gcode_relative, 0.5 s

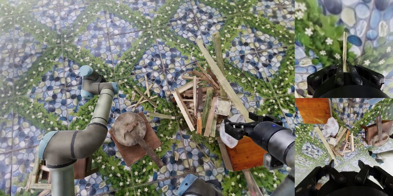R 377 -338 632, 50 -1 -86, -1 100 -2, 88. L 839 213 14, 2 -18 -98, 100 9 0, 12. Camera 365 -12 1180, 26 -6 -96, -20 -98 0

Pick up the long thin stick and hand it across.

T1 G91 G1 X23.6 Y16.0 Z-12.8 A-2.4 B2.8 C7.1 S47.2
T2 G91 G1 X-9.1 Y-12.8 Z78.7 A0.0 B0.0 C0.0 S0.0
